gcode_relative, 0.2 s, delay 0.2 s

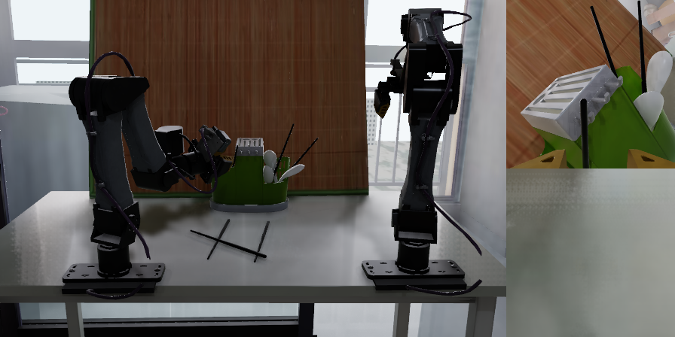R 272 -354 296, 44 2 -90, 0 -100 -2, 93. L 308 88 186, 68 -73 4, -58 -57 -58, 27. Camera -950 37 483, 97 -1 -26, -2 -100 0

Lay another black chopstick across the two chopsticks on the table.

T2 G91 G1 X5.5 Y-4.8 Z0.5 A-0.1 B-0.3 C-0.4 S27.9
